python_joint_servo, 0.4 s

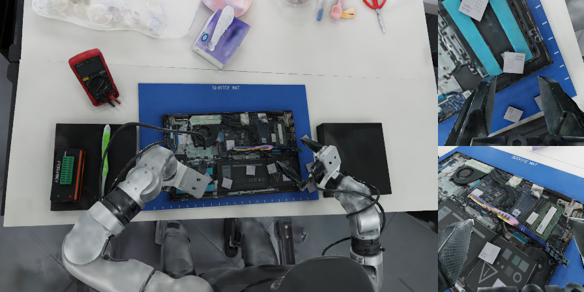R joints -9 -40 -8 -28 32 49 36, 294 -138 91, 65 61 -45, 65 -75 -8, 86. L joints -55 72 -52 -15 -5 14 -77, 231 147 58, -12 -23 -96, -90 44 1, 39. Camera 150 200 858, 20 -20 -96, -3 -98 19
right.servo_j([-0.166, -0.691, -0.148, -0.486, 0.563, 0.856, 0.636])
right.gripper.move(0.086)
left.servo_j([-0.953, 1.254, -0.915, -0.260, -0.092, 0.252, -1.352])
left.gripper.move(0.039)

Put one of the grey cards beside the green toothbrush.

left.servo_j([-1.045, 1.239, -1.029, -0.262, -0.112, 0.232, -1.332])
left.gripper.move(0.040)
